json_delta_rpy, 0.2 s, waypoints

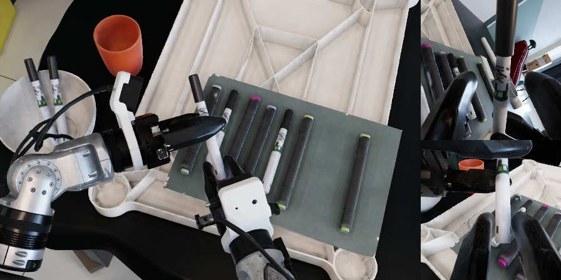R 304 85 131, 61 77 -19, 78 -62 0, 13. L 339 121 161, 81 -59 -8, -28 -50 82, 41. Camera 92 -40 733, 36 23 -90, 54 -84 0

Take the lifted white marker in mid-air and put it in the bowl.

{"right": {"position": {"x": 0.0, "y": -0.1, "z": 0.0}, "rotation": {"roll": -0.1, "pitch": 0.0, "yaw": 0.0}, "grip": 0.00}, "left": {"position": {"x": -0.7, "y": -0.4, "z": 0.3}, "rotation": {"roll": -0.1, "pitch": -0.1, "yaw": -0.1}, "grip": 0.00}}
